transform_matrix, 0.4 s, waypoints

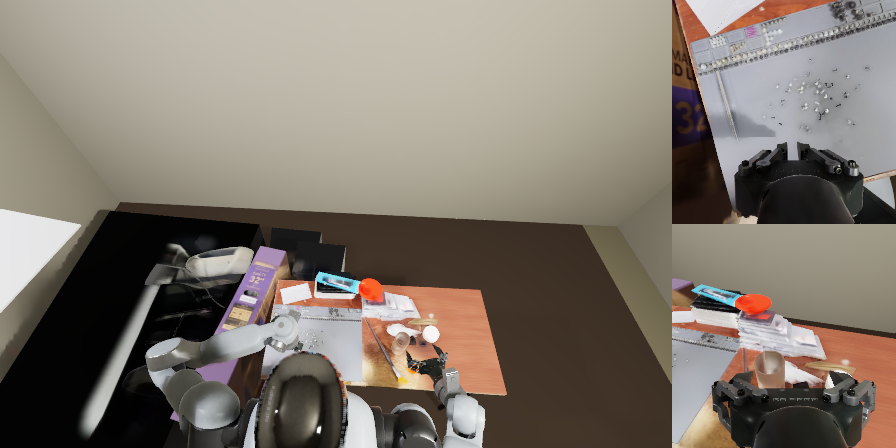R 303 -344 169, 79 21 -58, 26 -97 0, 102. L 302 129 50, 10 -2 -99, -26 -97 -1, 14. Camera -60 -46 1337, 62 3 -79, 6 -100 1
right matrix: 0.559 0.261 0.787 0.303 0.148 -0.965 0.214 -0.344 0.816 -0.003 -0.578 0.169; gripper: 0.102
left matrix: 0.960 -0.262 0.099 0.302 -0.261 -0.965 -0.020 0.129 0.101 -0.006 -0.995 0.050; gripper: 0.014

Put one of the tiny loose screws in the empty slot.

left matrix: 0.964 -0.264 0.001 0.296 -0.264 -0.964 -0.005 0.119 0.003 0.004 -1.000 0.033; gripper: 0.013
